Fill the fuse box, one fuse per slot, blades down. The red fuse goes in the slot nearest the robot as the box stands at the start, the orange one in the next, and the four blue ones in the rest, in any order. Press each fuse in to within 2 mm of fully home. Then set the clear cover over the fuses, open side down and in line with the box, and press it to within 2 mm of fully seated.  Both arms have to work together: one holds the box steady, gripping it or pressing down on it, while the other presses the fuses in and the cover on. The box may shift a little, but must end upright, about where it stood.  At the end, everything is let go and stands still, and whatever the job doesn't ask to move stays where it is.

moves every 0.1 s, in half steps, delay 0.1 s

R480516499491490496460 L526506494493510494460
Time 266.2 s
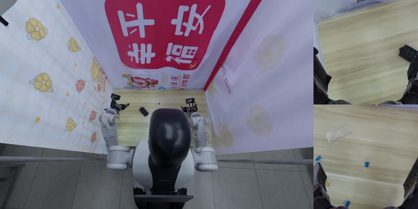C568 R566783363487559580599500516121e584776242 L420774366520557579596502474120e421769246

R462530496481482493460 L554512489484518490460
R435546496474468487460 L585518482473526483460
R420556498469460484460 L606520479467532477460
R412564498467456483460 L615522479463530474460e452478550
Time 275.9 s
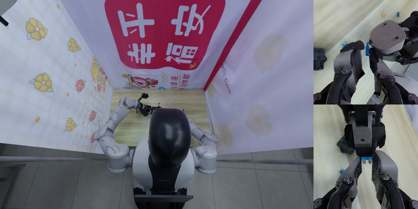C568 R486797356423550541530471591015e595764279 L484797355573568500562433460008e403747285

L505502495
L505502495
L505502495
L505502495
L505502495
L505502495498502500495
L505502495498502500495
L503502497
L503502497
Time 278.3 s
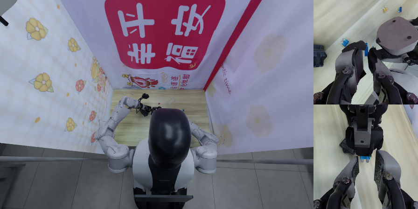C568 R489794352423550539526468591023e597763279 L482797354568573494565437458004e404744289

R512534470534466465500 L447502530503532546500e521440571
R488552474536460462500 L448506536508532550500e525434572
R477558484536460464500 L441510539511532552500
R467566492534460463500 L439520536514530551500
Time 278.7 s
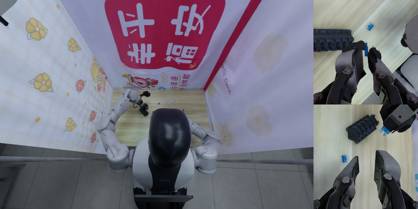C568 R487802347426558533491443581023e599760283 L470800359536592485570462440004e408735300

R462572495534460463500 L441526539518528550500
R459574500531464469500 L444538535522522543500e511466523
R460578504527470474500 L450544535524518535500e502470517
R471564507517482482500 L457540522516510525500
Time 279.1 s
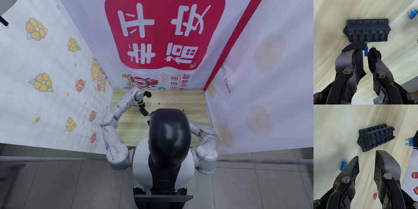C568 R477815346431566528459432560023e591758291 L460808366505600496566494425004e412730306

R482548508507492489500 L477534511507504512500
R496526509503498495500 L492518506
R504514507 L498506501
R509506506 L497498503
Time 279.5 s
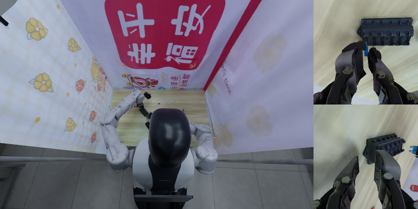C568 R474821346432568527454432557023e585758294 L457812367500600499565499424004e413729306

R507506506 L497498503
R507506506 L497498503
R507506506 L499498504
R505504503 L499498504
R503502503
R503502503
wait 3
R496510509500500500477 L499508496502500499490
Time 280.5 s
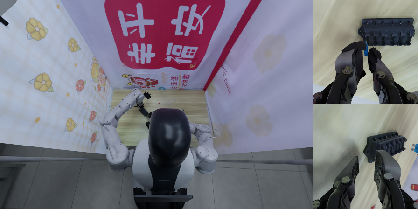C568 R475821347433569528454432556023e585758294 L457812368500600499565500424004e413729306

R489518518500500500477 L498514493
R489512512500498500488 L494514490
R486506507 L495510495
R485508509 L497508497e495482505
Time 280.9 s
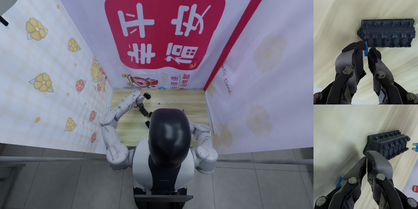C568 R474824350433569528453432556000e582758295 L457814367501600501565500424003e412729306

R488506507 L497508497e494478507
R493508504 L494504500
R493510502 L496506499
R492508498 L499506498
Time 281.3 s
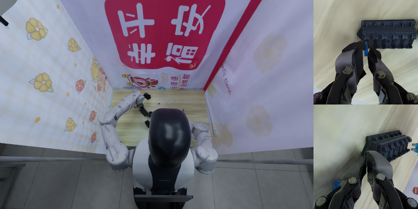C568 R473826352433569528453432556000e580758296 L457815367500600501565500424003e412727307

R497506495 L499506498
R502510492 L499506496e497488503
R504514491 L501506496e499486506
R506514491 L499504498
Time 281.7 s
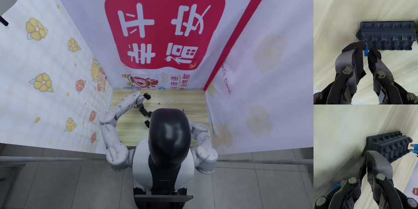C568 R472826352432568529454431555000e580758296 L457815367501600501565500424003e412727307

R506514491 L499504498
R506514491
R506514491
R506514491
R506514491
R506514491
R506514491
R506514491
R506514491 L500502500
R506514491 L498504500500500498498
R506514491 L498506500
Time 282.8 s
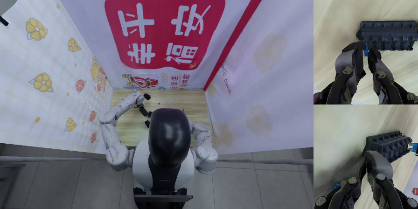C568 R472826352432568529454430555000e580758296 L457816367501600501565500424003e412726307

R506514491 L496508499
R506514491 L498508500
R506514491 L498506500
R506514491 L498504500e501490504
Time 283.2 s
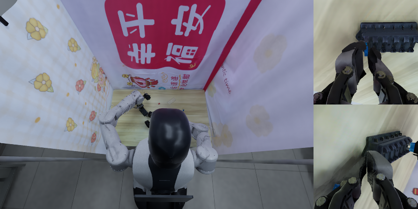C568 R472826352432568529454430555000e580758296 L457817367501600501565500424003e412726307

R506514491 Le499490504
R506514491
R506514491
R506514491
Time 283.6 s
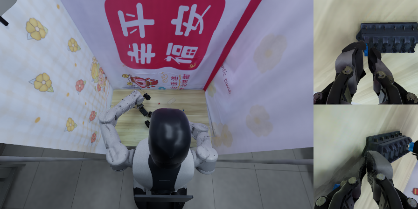C568 R472826352432568529454430555000e580758296 L456818367501600501565500424003e412725308

R506514491
R506514491
R506514491
R506514491 L500504498
R506514491 L501508496
R506514491 L501512496
R506514491 L501514496
R506514491 L500514494
R506514491 L501512494
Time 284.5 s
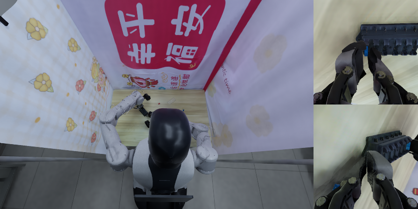C568 R472826352432568529454430555000e580758296 L456819367501600501565500424003e412726308

R506514491 L500512492
R506514491 L501514490
R506514491 L501514490
R506514491 L501514490
R506514491 L501506494
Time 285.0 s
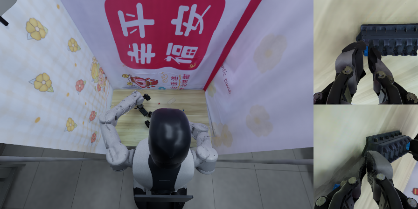C568 R472826352432568529454430555000e580758296 L456819367501600501565501424003e412726308

R506514491 L502500500
R506514491
R506514491
R506514491
R506514491
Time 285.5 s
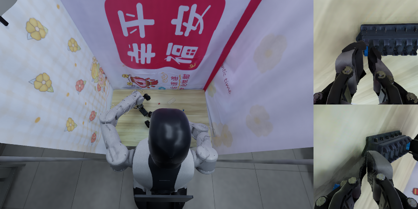C568 R473826352432568529454430555000e581758296 L456819367501600501565500424004e412725308

R506514491
R506514491
R506514491
R506514491
R506500491498500500500 L502492500500500500514
R506484493500500500500 L500482500500500500506
R524468502492500498500 L508460508504492493500
R541456510485498494500 L515442520508484485500
R582454525469500486500 L534432537517472475500
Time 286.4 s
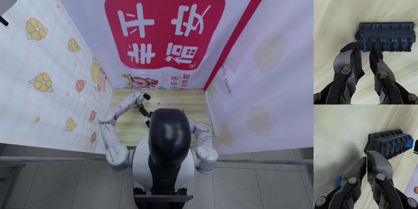C568 R478822351434571524451435559000e584755297 L458813368505600503568498427008e410724307

R607454525453500480500 L548430547523462467500
R623458535450504479500 L552436548526460461500
R625466536450508479500 L548444545526462461500
R628478530453514480500e520366567 L545450540528462464500
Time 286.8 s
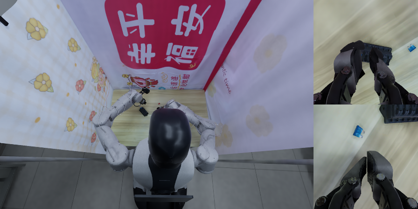C568 R503815354446584491446474580000e590738306 L470799379528592528586489450008e403725302

R638484533461516476500 L545454540530464464500
R644492532470520474500 L546458538532466465500
R641494531475524475500 L544462538534464465500
R636498524481530479500 L538468530531468469500
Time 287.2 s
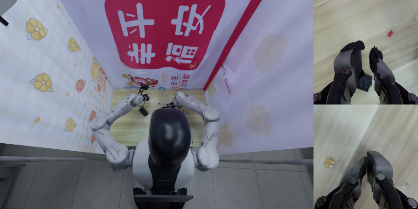C568 R526814358455587479456498590000e593720313 L478791387538575554592478467008e400730297

R639500523486536480500 L533476523527474474500
R638504518494542482500 L525482517519482482500
R636506518500546484500e558462475 L518490509512488486500
R614508512505546487500e557466471 L507494506506494493500e508522492
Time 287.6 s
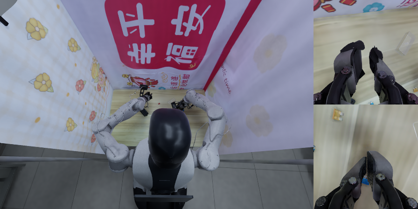C568 R556815363462592490489506599000e600709310 L483787391538560570592469476008e401737293

R603512510510542486500 L504498501
R565514502508530492500
R540514498505520495500 L499496504
R513508497502508499500 L497498503
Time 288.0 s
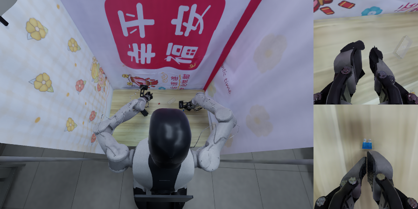C568 R568817365467594502508500600000e607706307 L484787391539560570592468476008e402738292

R503502497 L497498503
R496498499
R496498499
R496500499
R496500499
R496500499
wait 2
R490506499498500501528
R483514502498500501528
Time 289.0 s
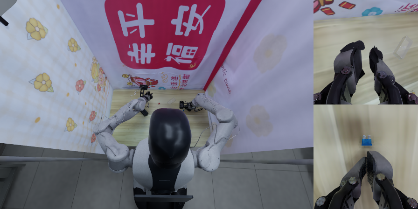C568 R568818364467594502509501600015e607707307 L483787391539560570592468477008e402738292

R479522503500500500522
R481524503500500500505
R483522502
R489512503
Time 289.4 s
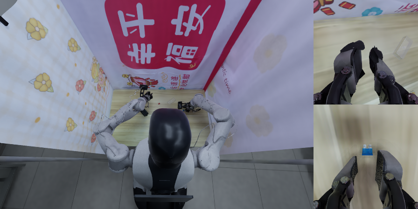C568 R565822365467594502509501600028e605709308 L483787391539560570592468477008e402738292

R491510502
R493512502
R493514502
R495512503
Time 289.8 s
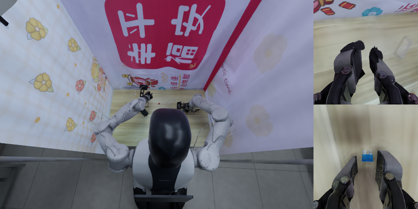C568 R564825365466594501509502600028e603711309 L483787391539560570592468477008e402738292

R495508503
R497510503
R497512503
R500508502
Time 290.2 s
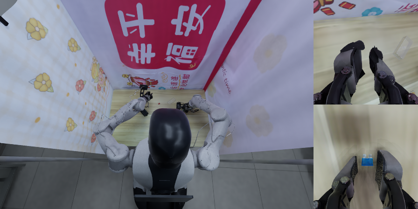C568 R563827365466594501509502600028e602712309 L483787391539560570592468477008e402738293

hold
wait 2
R500502502502500500494
R500504502500500500494
R500500498500500500488
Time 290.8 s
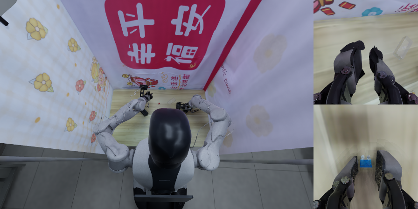C568 R563827366466594502509501600022e602713309 L483787391539560570592468477008e402738293

R501498496500500500488
R489476501495510505489
R481456512491518512491 L502502499
R456444528484532523494
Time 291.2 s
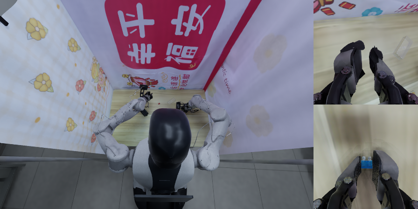C568 R560823365462593500515506599017e602712310 L483787391538560570592468477008e402738293

R442446535479544528494 L502504499
R435456537476548529504 L502506499
R434464531474548529500 L505506497
R436470531475548527500 L505506495
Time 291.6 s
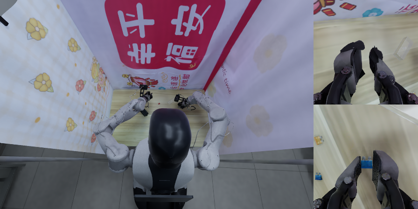C568 R546813372442581501546532583017e599714311 L483787391538559571592469477008e402739293

R436472531475548527500 L505508495500500502500
R436476531473548526500 L505508495
R439478530473548526500e497534497 L507508496
R437478529473548526500e500534494 L505506497
